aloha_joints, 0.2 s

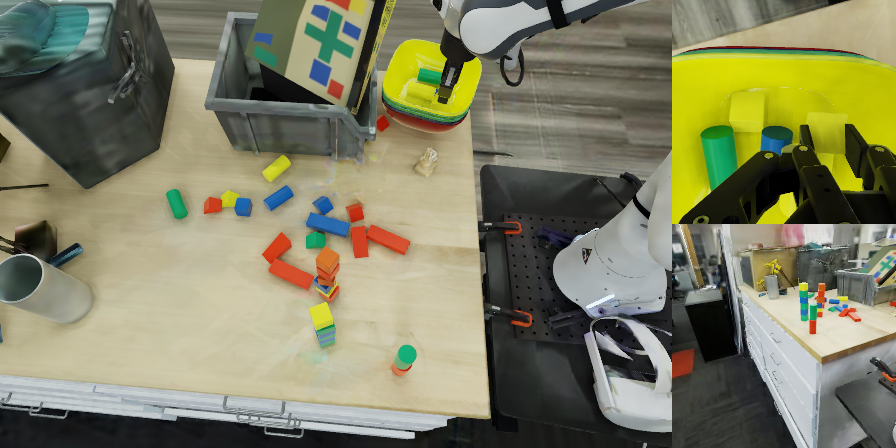R joints -26 -6 -20 -142 -1 136 -31, 326 -334 113, 2 1 -100, 28 96 2, 29. Camera 508 364 824, 4 -45 -89, -100 -8 0
[-0.456, -0.109, -0.353, -2.472, -0.013, 2.378, -0.545, 0.33]

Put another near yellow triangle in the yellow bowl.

[-0.463, -0.075, -0.356, -2.489, -0.032, 2.421, -0.507, 0.00]
